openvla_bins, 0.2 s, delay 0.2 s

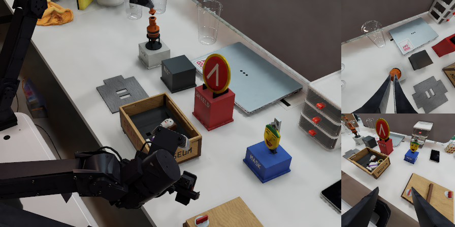R 9 120 911, 44 -8 89, 85 35 -39, 68. L -68 -356 1427, 66 52 54, 9 66 -75, 9. Camera 890, 0 -75 -66

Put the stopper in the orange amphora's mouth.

128 128 128 128 128 128 201 129 129 130 124 128 131 0
